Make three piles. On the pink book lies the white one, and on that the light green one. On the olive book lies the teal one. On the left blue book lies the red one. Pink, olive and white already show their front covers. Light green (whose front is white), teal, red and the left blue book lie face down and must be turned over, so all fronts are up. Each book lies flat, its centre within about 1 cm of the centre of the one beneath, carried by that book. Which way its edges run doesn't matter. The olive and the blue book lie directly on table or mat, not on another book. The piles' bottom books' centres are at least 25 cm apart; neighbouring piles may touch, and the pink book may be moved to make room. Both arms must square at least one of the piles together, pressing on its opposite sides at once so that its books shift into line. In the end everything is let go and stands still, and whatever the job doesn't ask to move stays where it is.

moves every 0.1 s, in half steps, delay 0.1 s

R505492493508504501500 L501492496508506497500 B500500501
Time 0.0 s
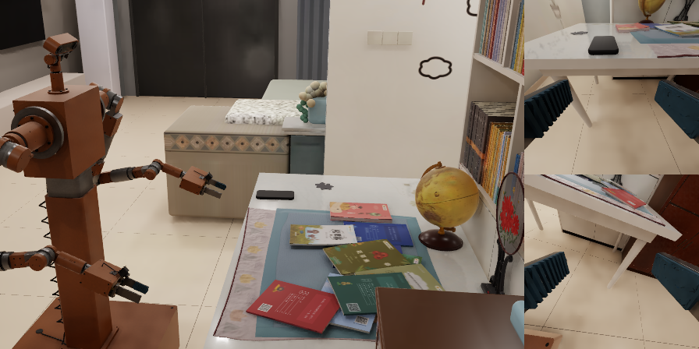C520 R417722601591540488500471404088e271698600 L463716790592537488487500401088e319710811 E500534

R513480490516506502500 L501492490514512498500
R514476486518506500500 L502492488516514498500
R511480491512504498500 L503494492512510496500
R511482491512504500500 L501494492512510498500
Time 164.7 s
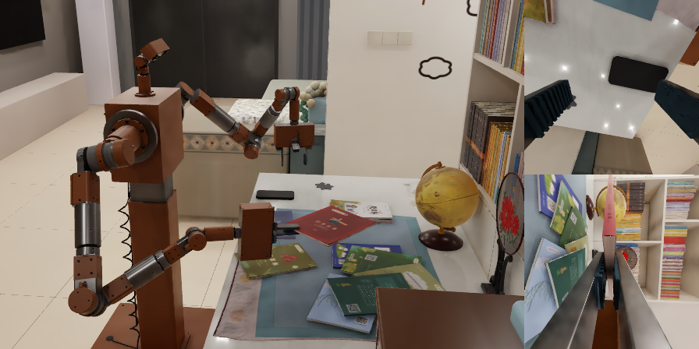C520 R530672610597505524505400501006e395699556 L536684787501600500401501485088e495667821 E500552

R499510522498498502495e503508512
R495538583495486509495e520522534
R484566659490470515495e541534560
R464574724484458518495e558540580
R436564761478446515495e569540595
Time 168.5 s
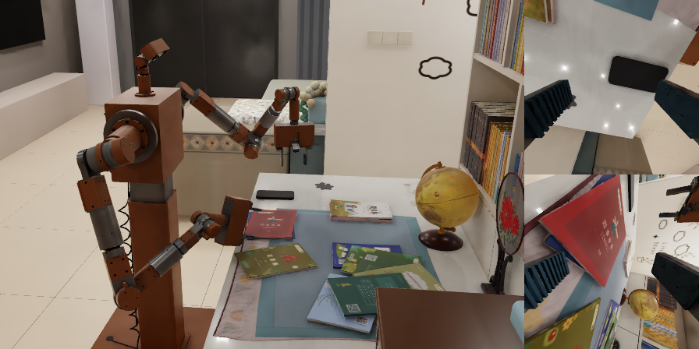C520 R498704688558539572525408530088e409711583 L536684787501600500401501485088e495667821 E500552

R495474491
R495476491
R495480493
R493480493
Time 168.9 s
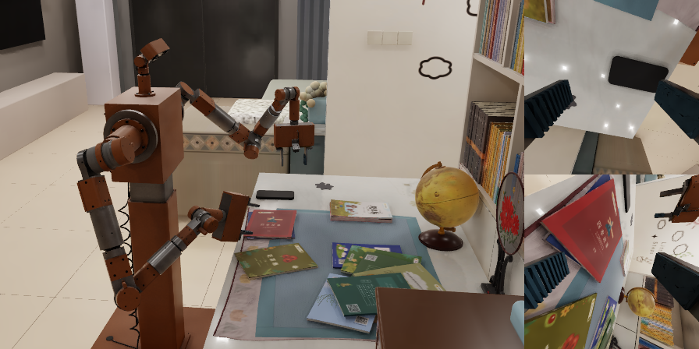C520 R496699686558539572525408530088e409711582 L536684787501600500401501485088e495667821 E500552

R493476493
R493474493
R493474491
R495480493
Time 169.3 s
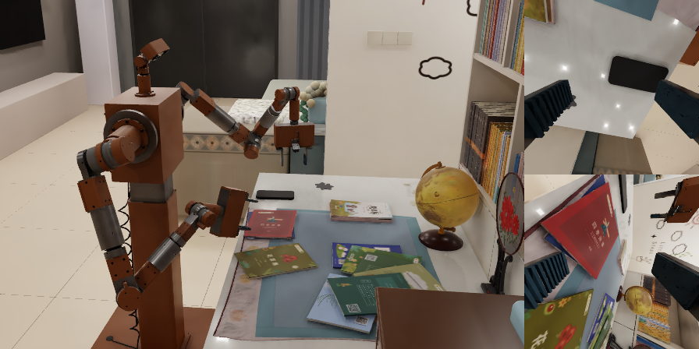C520 R495694685558539572525408530088e411710582 L536684787501600500401501485088e495667821 E500552

R500492496
hold
hold
hold
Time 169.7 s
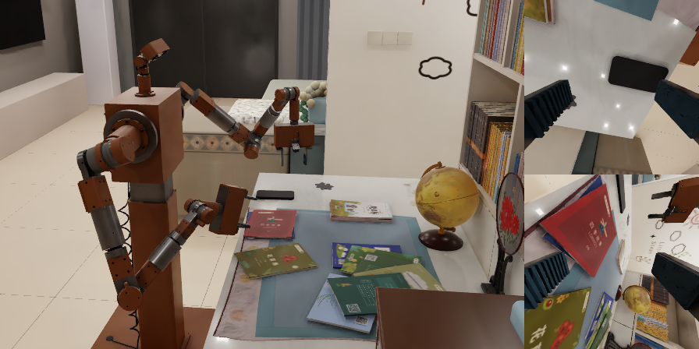C520 R494692684558539572525408530088e412710582 L536684787501600500401501485088e495667821 E500552

Re500500502
R502500500502502504500e500500502
R506498497505506506500e500500502
R511498493507508505500e498500502
R513500492509510509500e498500502
R517500490509512511500e500500504
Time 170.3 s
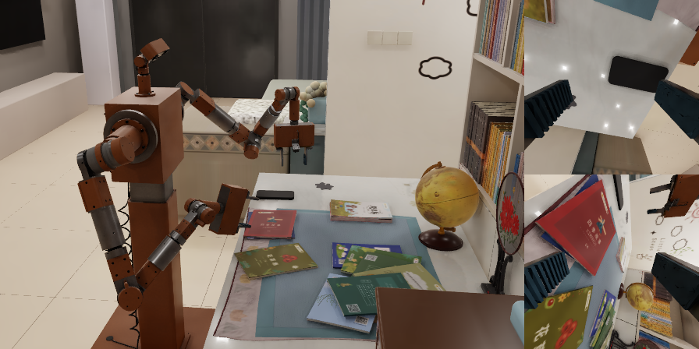C520 R496692683559539571530408525088e412710582 L536684787501600500401501485088e495667821 E500552

R519498488512514513500e500502504
R521496488516516514500e498502504
R524498485518516516500e496502502
R526498481520518516500e496502502
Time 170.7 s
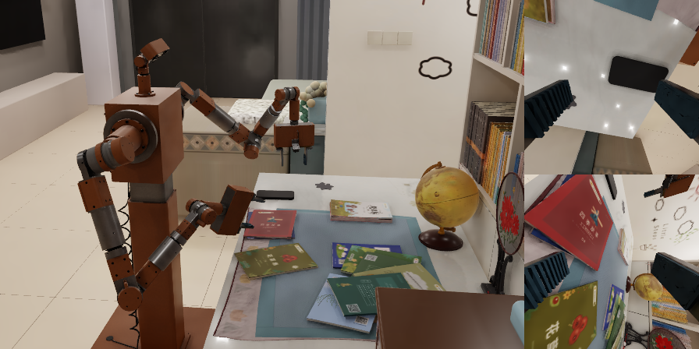C520 R500692680563538568541410513088e412710583 L536684787501600500401501485088e495667821 E500552

R528498481520522518500e496502504
R528500479522522520500e499502506
R530496478524522519500e496502504
R531498474526524519500e496502504
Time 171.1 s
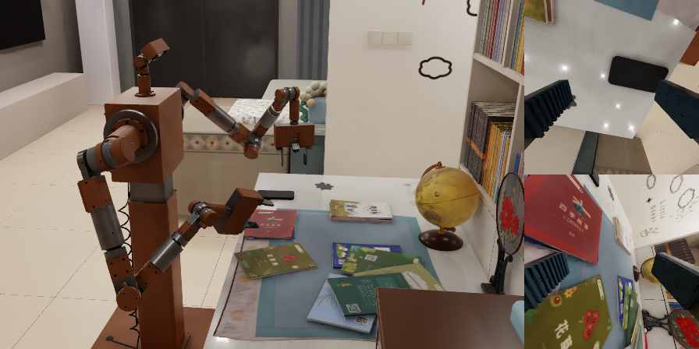C520 R506691676569536563553416490088e411711583 L536684787501600500401501485088e495667821 E500552

R533496472528526519500e494502505
R533500470531526521500e497502506
R533498470533526520500e497502506
R532500466533528522500e497502506
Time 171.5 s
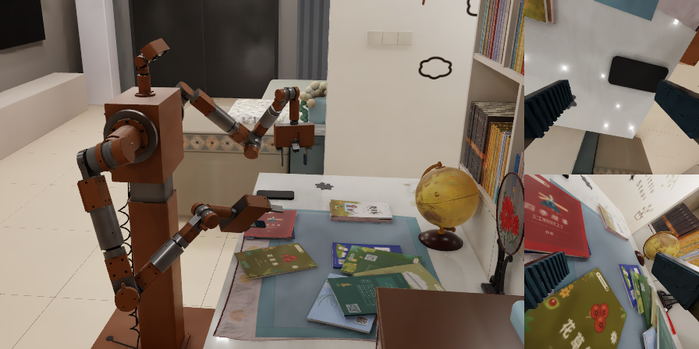C520 R514690669576534556560430461088e410711584 L536684787501600500401501485088e495667821 E500552

R532498464535528522500e497502506
R534498464537528520500e495502507
R534500462538528518500e494502505
R532500462540528518500e493502505
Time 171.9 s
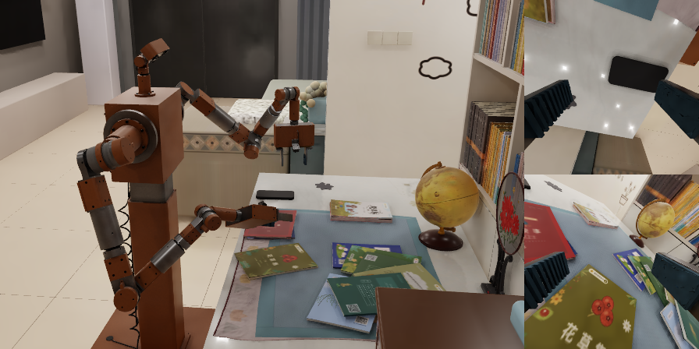C520 R521690661582532548557454432088e410711586 L536684787501600500401501485088e495667821 E500552

R532500460540528518500e495502507
R529500458540528518500e497502506
R529500456542528517500e495502507
R527502455544528515500e495502507
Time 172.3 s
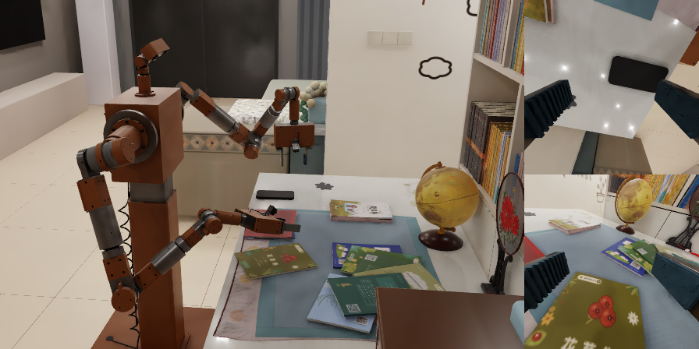C520 R528690652587529539544486411088e409712587 L536684787501600500401501485088e495667821 E500552

R527502455544528513500e493502507
R525504457544528513500e497502508
R523502455544526511500e497502506
R523502455543526509500e497502506
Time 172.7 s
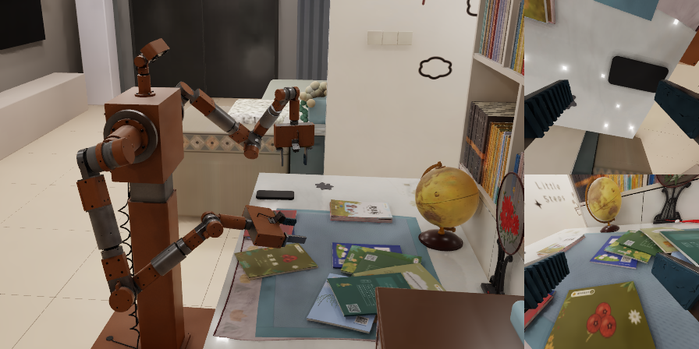C520 R534690642592527529523521405088e408712588 L536684787501600500401501485088e495667821 E500552

R521504455543526509500e497502508
R519504456543524509500e497502508
R519504456543524507500e497502506
R517504456541524505500e495502507
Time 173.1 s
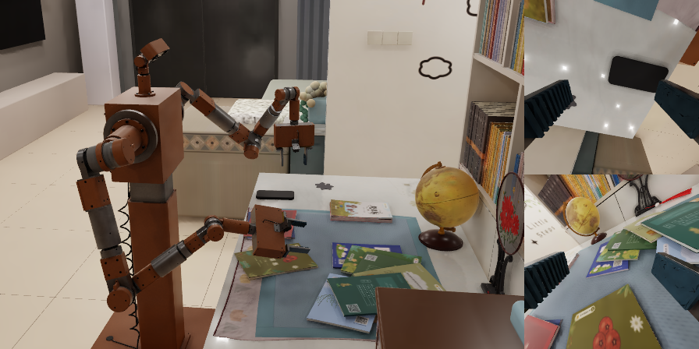C520 R539691632595525519503552415088e407712590 L536684787501600500401501485088e495667821 E500552

R513504456541522503500e495502507
R513504458541522503500e494502505
R512506460539520504500e499500506
R510504463536518502500e497502506
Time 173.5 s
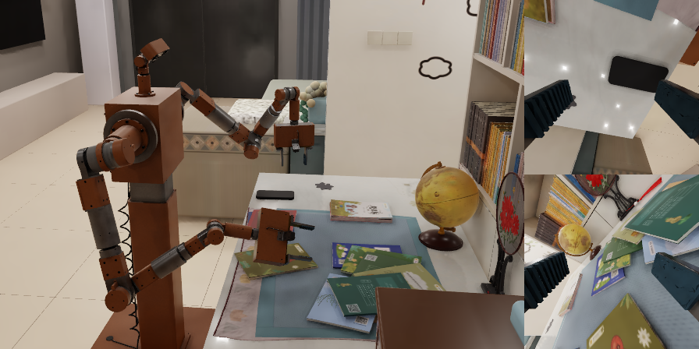C520 R542691623597523510488576436088e406713591 L536684787501600500401501485088e495667821 E500552

R510506461536520500500e497502506
R510504463534518500500e496500504
R506506467532516500500e498500504
R506504467530516499500e496500504
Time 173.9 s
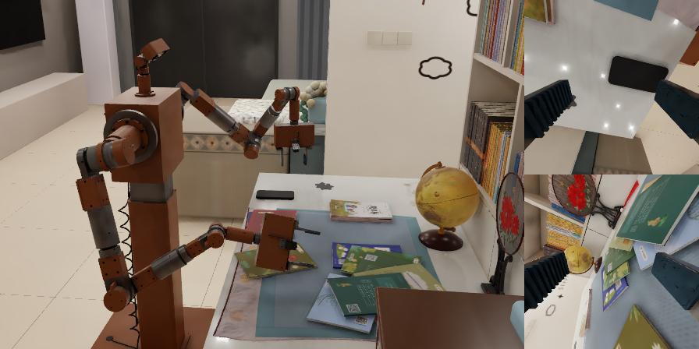C520 R544692615598522502481590460088e405713592 L536684787501600500401501485088e495667821 E500552

R505504471528514499500e496500504
R505504473528512499500e496500504
R505506475524512497500e496500504
R503504475522512498500e496500504
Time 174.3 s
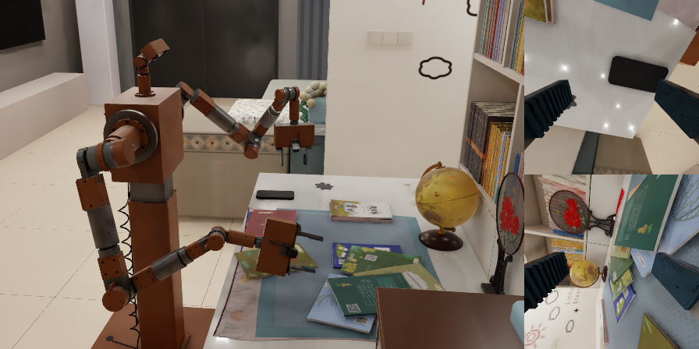C520 R545693608598520496479596482088e404713593 L536684787501600500401501485088e495667821 E500552

R502504482520508500500e498500504
R502504484516508498500e498500502
R500504484514506498500e498500502
R501502490512504499500e498500502
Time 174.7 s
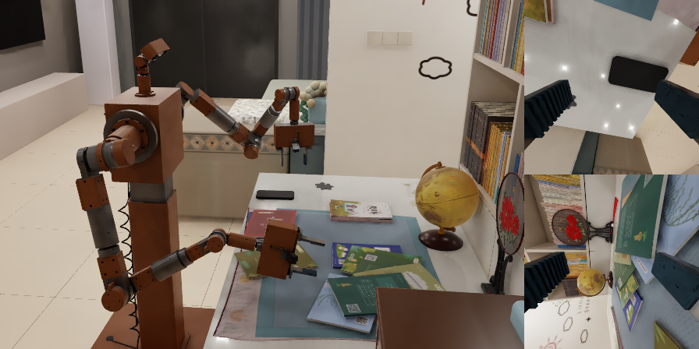C520 R545693604598520492480598497088e404713593 L536684787501600500401501485088e495667821 E500552

R501502492508504499500e500500502
R500502496e500500502
Re500500500
hold
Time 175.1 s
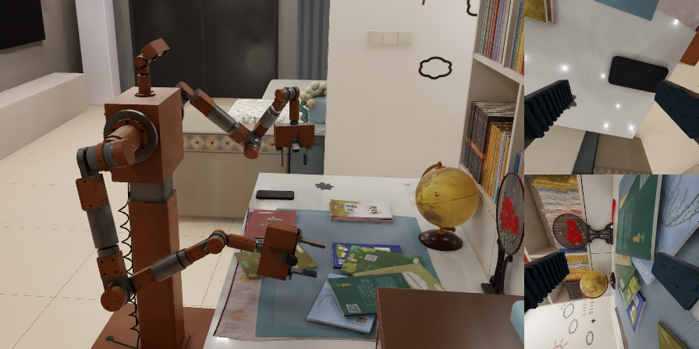C520 R546694603598520491481598501088e404713594 L536684787501600500401501485088e495667821 E500552

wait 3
R502506500
R504510498
R504512498
R504510498
R502508500
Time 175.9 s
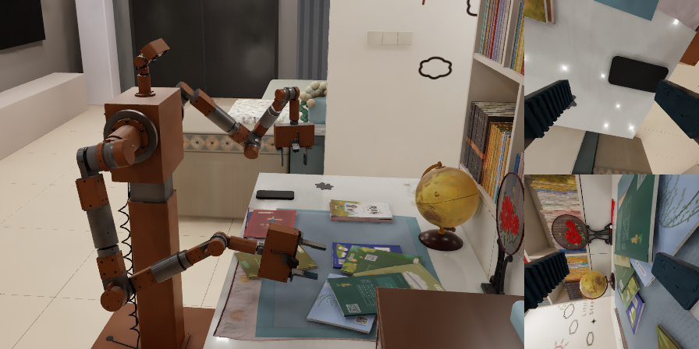C520 R546695602598519491481598502088e403713594 L536684787501600500401501485088e495667821 E500552

R502508500
R502506498
R502506498
R502508500
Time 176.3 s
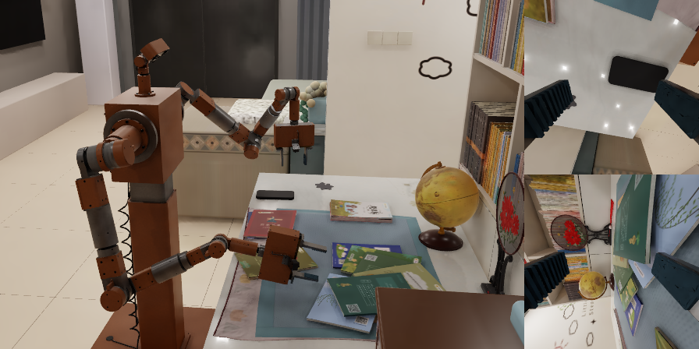C520 R547697602598519491481598502088e403713594 L536684787501600500401501485088e495667821 E500552

R502508500
R502506498
R504506498
R502508500
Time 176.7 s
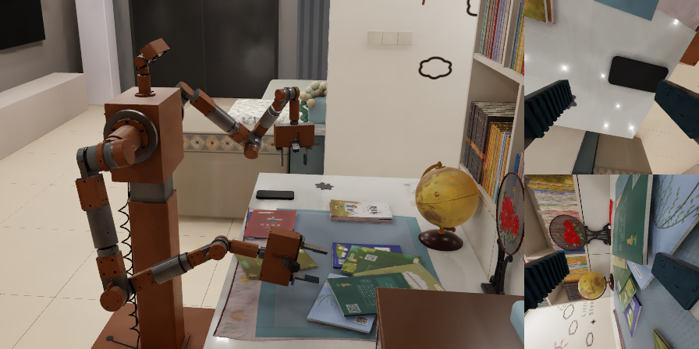C520 R547698602598520491481598502088e403713594 L536684787501600500401501485088e495667821 E500552

R502508500
R504506500
R502506498502502500500
R500506498
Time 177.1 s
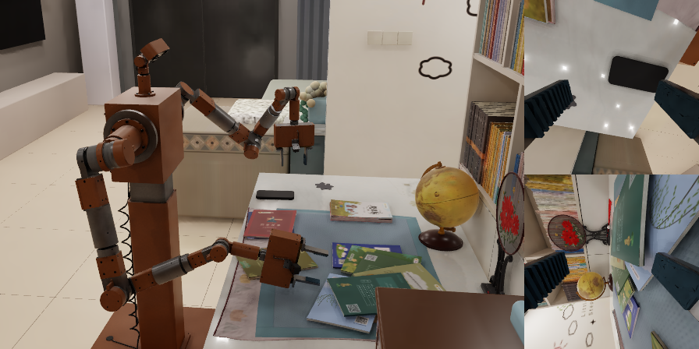C520 R548700602598520491481598502088e403713594 L536684787501600500401501485088e495667821 E500552

R500502500
hold
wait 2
R512506499504498502500
R522510496508498501500
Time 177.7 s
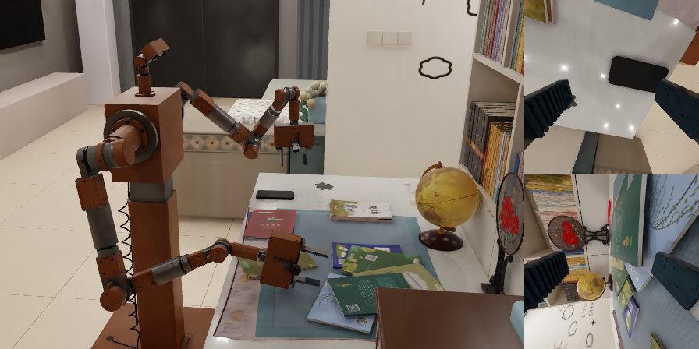C520 R548700602598520491480598503088e403713594 L536684787501600500401501485088e495667821 E500552

R517506494
R520504496
R526500499
R522498499
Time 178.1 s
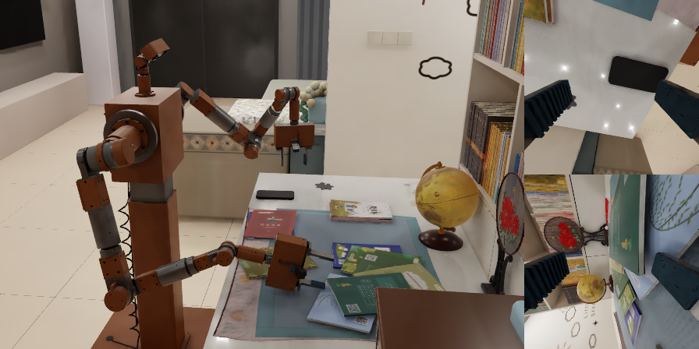C520 R553702600597521492480598506088e407713593 L536684787501600500401501485088e495667821 E500552

R522500497
R526500497
R520498500
R510488501
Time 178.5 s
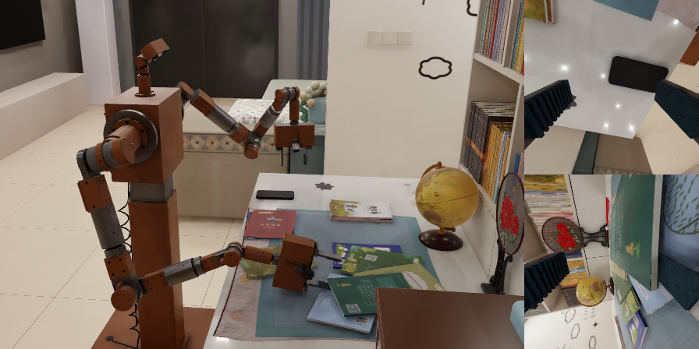C520 R557702599597521491480598506088e411712592 L536684787501600500401501485088e495667821 E500552

R504480500
R502478500
R502478502498498500500
R504476502496498502500
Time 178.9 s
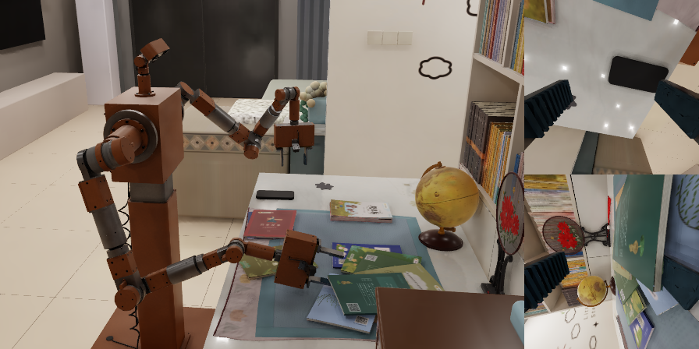C520 R559699600597521492479598506088e414712592 L536684787501600500401501485088e495667821 E500552

R506476499496500504500
R506484499498500504484
R504492502499500506484
R504494502499500506476
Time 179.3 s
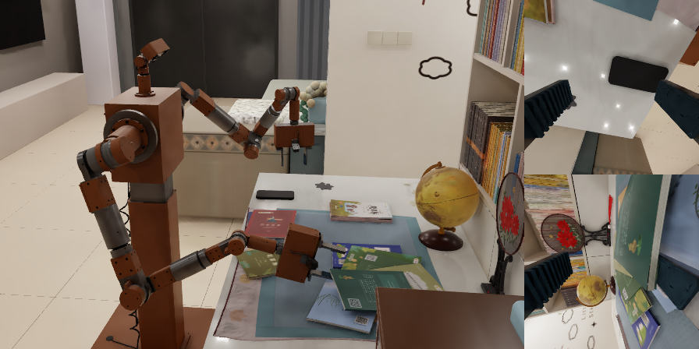C520 R559696600597525492476597505078e418711591 L536684787501600500401501485088e495667821 E500552

R504494502499500506481
R502496500497500506474
R504494500497500506481
R500504502498500504472
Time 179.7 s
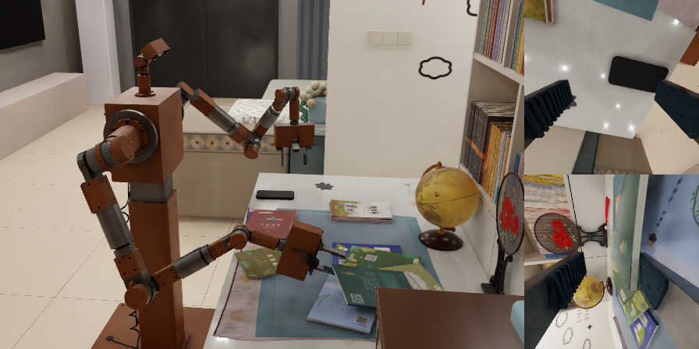C520 R560695600595530491470595503048e421710591 L536684787501600500401501485088e495667821 E500552

R496514500500500500478
R494520501500500500473
R494518501500500502481
R496510500500500500491
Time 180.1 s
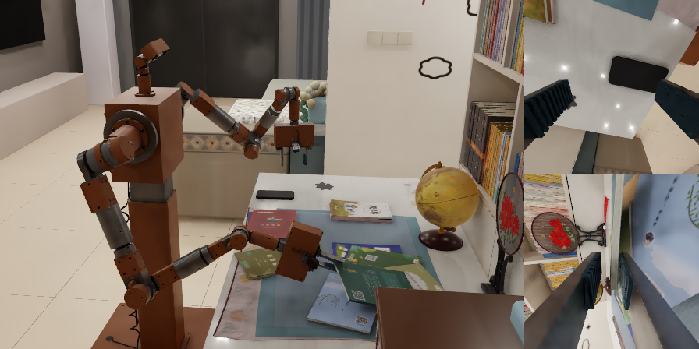C520 R559697600595530491470595503014e421710591 L536684787501600500401501485088e495667821 E500552

R498504500500500500491
R500502500500500500492
R500500500500500500495
R500500500500500500495
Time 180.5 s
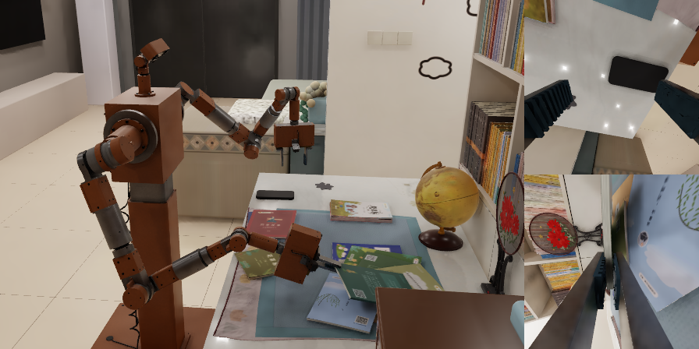C520 R559698600595530491470595504006e420710591 L536684787501600500401501485088e495667821 E500552

R500500500500498500495
R500488500
R500476500
R500472500
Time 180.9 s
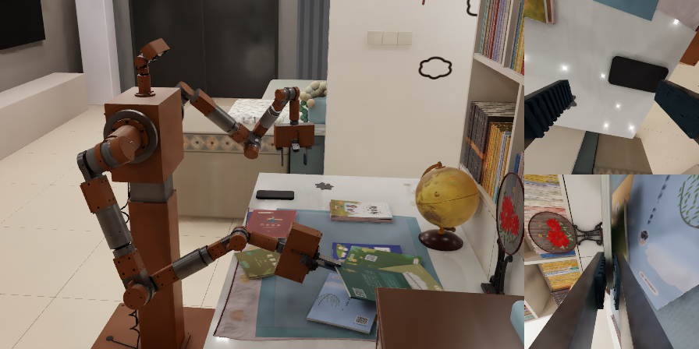C520 R559697601595531492469595503006e420710591 L536684787501600500401501485088e495667821 E500552

R502472500
R502470500
R500470500
R500482500
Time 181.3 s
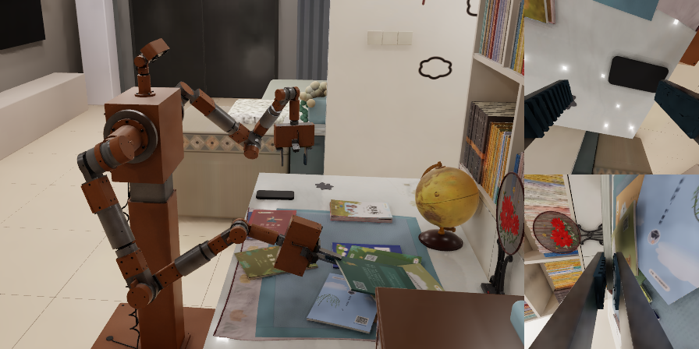C520 R559692601595531492469595503006e423709590 L536684787501600500401501485088e495667821 E500552

R500496500
hold
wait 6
R496500504498498498495e494502499
R481500514497490494495e470504483
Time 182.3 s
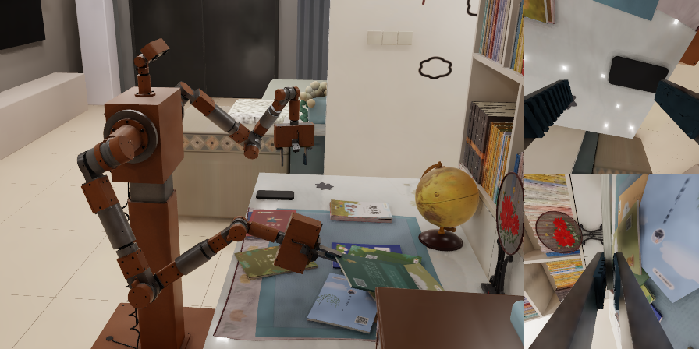C520 R559690601595531492470595503006e422709590 L536684787501600500401501485088e495667821 E500552

R459498527497480488495e442506464
R440498535498474484495e418504449
R422496539500470484495e403498441
R410490536500472484495e396490435
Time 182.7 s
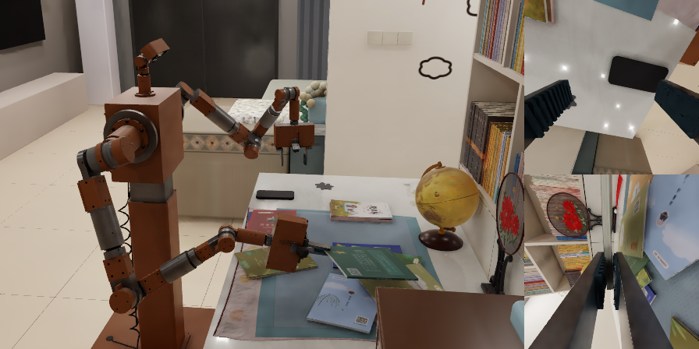C520 R549687608598520509480598498006e410710582 L536684787501600500401501485088e495667821 E500552

R409486530502476484495e401482441
R416482522504480485495e412478448
R431486512505488489495e431478458
R458492507503494494495e459486475
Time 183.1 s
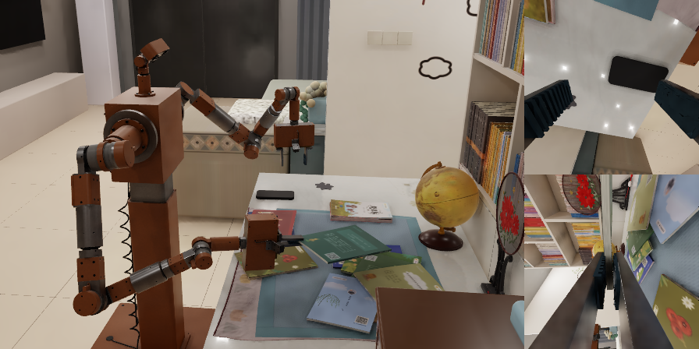C520 R531683614596507525494600499006e391707571 L536684787501600500401501485088e495667821 E500552

R484502502e485494490
hold
hold
hold
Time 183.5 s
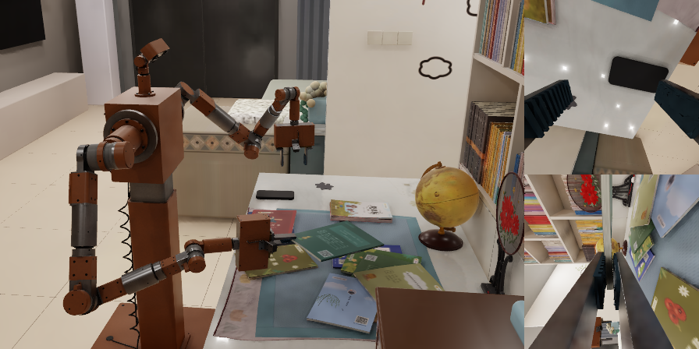C520 R527682615596504527495600500006e387704567 L536684787501600500401501485088e496667821 E500552

hold
R500500500456498489495
R500500500413496476495
R500498500404496473495
R500498500404496473495
R500498500404496473495
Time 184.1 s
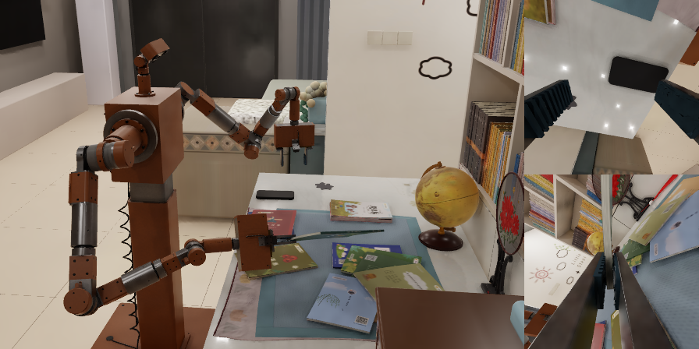C520 R527682615596505527512581442006e390700558 L536684787501600500401501485088e496667821 E500552

R500498500404496473495
R500498500404496473495
R500500502404496473495
R500500502406496473495
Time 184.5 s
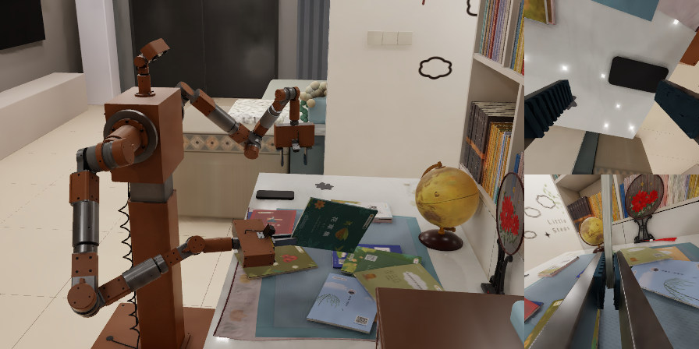C520 R528683614596505527526515405006e395693548 L536684787501600500401501485088e496667821 E500552

R498498502406496473495
R500498500404496473495
R500498500404496473495
R500500502404496473495
